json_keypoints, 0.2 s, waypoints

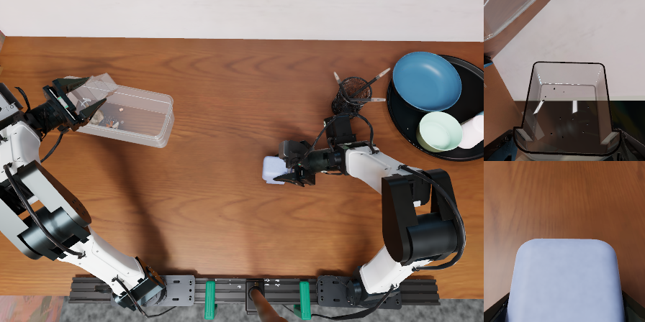R 305 -60 58, 3 82 -57, 100 -5 -2, 57. L 444 393 207, 71 -67 -22, 69 60 40, 56. Camera 32 43 895, 33 0 -94, 1 -100 1
{"right": {"points": [301.2, -157.9, 126.9, 266.6, -57.5, 59.1, 343.2, -61.6, 57.4]}, "left": {"points": [358.8, 473.1, 233.4, 469.9, 415.2, 222.3, 417.5, 369.9, 191.8]}}

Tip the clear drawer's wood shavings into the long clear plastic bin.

{"right": {"points": [301.1, -157.9, 126.8, 286.8, -58.6, 58.6, 322.7, -60.5, 57.8]}, "left": {"points": [362.7, 469.3, 241.7, 457.9, 396.5, 223.7, 432.7, 373.5, 216.9]}}
